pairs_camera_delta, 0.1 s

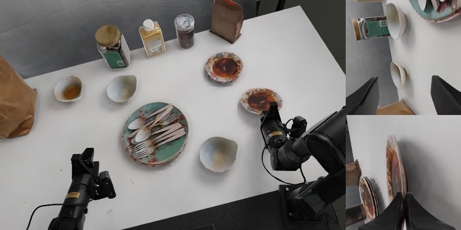R 308 -2 842, 8 -53 85, 10 85 52, 2. L -233 125 738, 2 -61 79, 8 79 61, 50. Camera 838, -12 -42 -90

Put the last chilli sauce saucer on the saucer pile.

R: position x=-2 y=-10 z=-15 rotation rx=+3.4 ry=-0.1 rz=-0.6 grip=-2 | L: position x=+0 y=+0 z=+0 rotation rx=-0.1 ry=+0.0 rz=+0.0 grip=+1
